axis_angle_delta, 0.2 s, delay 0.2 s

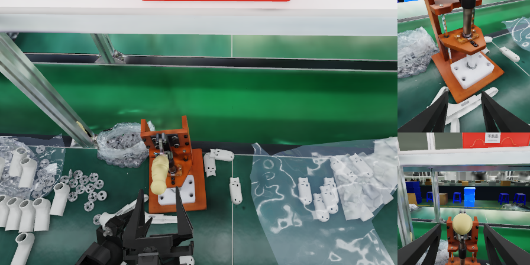R 436 -121 329, 98 11 17, 11 -99 -1, 56. L 427 -42 116, 79 -39 -47, -44 -90 0, 42. Camera 345 -206 764, 43 5 -90, 4 -100 -4

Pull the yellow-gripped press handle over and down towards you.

right position: -1.1 -0.1 1.2; rotation: -0.02 -0.99 -0.17 0.8; gripper: 6.0
left position: 0.0 0.0 0.0; rotation: -0.94 0.08 0.32 0.1; gripper: 4.4
